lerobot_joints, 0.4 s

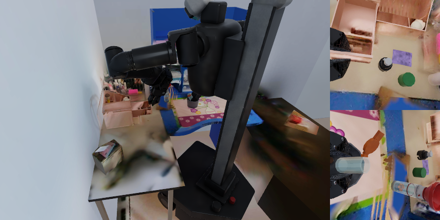R joints 4 -82 66 -132 -40 2 -22, 202 -171 63, 49 48 -72, 70 -71 0, 30. L joints -82 48 -118 -134 116 20 78, 315 141 126, 44 8 -89, -47 -83 -31, 11. Camera -418 845 795, 54 -61 -58, -75 -66 0
{"right_j1.pos": 3.8, "right_j2.pos": -82.3, "right_j3.pos": 66.2, "right_j4.pos": -132.0, "right_j5.pos": -39.6, "right_j6.pos": 2.3, "right_j7.pos": -22.0, "right_grip.pos": 32, "left_j1.pos": -82.2, "left_j2.pos": 48.0, "left_j3.pos": -118.0, "left_j4.pos": -133.5, "left_j5.pos": 116.4, "left_j6.pos": 20.1, "left_j7.pos": 78.4, "left_grip.pos": 12}

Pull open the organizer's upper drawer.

{"right_j1.pos": 3.7, "right_j2.pos": -82.4, "right_j3.pos": 66.2, "right_j4.pos": -131.7, "right_j5.pos": -39.5, "right_j6.pos": 2.2, "right_j7.pos": -21.4, "right_grip.pos": 49, "left_j1.pos": -82.2, "left_j2.pos": 48.0, "left_j3.pos": -118.0, "left_j4.pos": -133.5, "left_j5.pos": 116.4, "left_j6.pos": 20.1, "left_j7.pos": 78.4, "left_grip.pos": 12}
